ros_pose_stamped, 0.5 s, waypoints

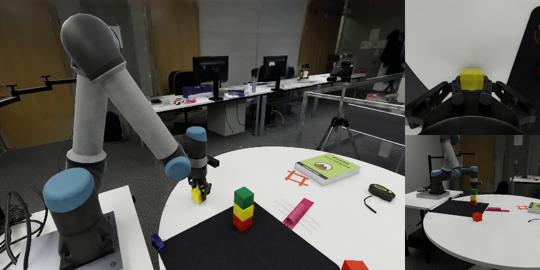R 418 48 30, 0 0 -100, 22 -98 0, 46. Camera 117 -572 588, 43 82 -38, 88 -48 -3
pose: {position: {x: 0.4183, y: 0.0479, z: 0.0298}, orientation: {x: -0.994, y: -0.109, z: 0.001, w: 0.001}}
gripper: {position: 0.0463}

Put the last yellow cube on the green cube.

pose: {position: {x: 0.4404, y: -0.0114, z: 0.1533}, orientation: {x: -0.995, y: -0.105, z: -0.001, w: 0.001}}
gripper: {position: 0.0061}
